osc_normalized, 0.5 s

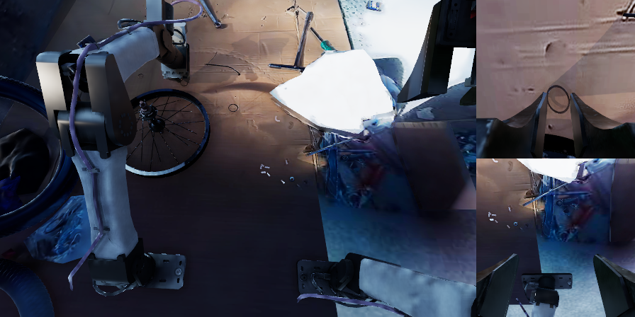R 274 -276 312, 49 0 -87, -2 -100 -2, 87. L 571 214 19, 54 -2 -84, -3 -100 1, 26. Camera 59 0 559, 39 3 -92, 4 -100 -1

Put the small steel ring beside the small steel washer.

[0.000, 0.000, 0.000, 0.000, 0.000, 0.000, -1.00, 0.032, 0.002, 0.042, 0.011, -0.035, 0.004, 1.00]
